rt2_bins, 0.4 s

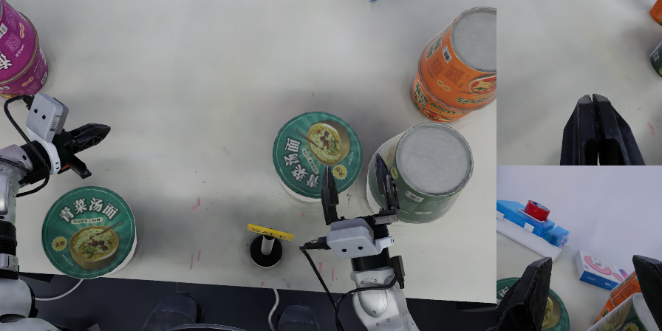R 288 -138 235, 96 25 16, 14 -86 50, 62. L 354 228 105, 60 -65 -47, -53 -76 37, 0. Camera 73 -21 993, 26 2 -96, 9 -100 0

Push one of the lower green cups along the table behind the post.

0 103 129 51 110 180 118 60 138 114 125 133 121 122 255
